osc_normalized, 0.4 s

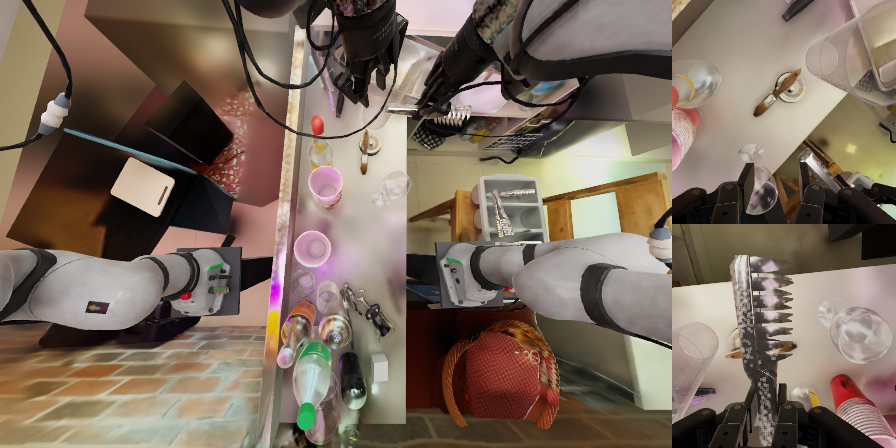R 377 -191 509, 3 17 -99, -99 17 0, 21. L 371 -69 566, 9 -28 -96, 62 -73 27, 42. Camera 58 22 905, 13 -3 -99, -2 -100 3

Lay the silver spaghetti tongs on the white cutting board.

[-0.002, 0.001, 0.002, 0.000, 0.000, 0.000, 1.00, 0.061, -0.105, -0.014, -0.071, 0.325, 0.550, 0.06]
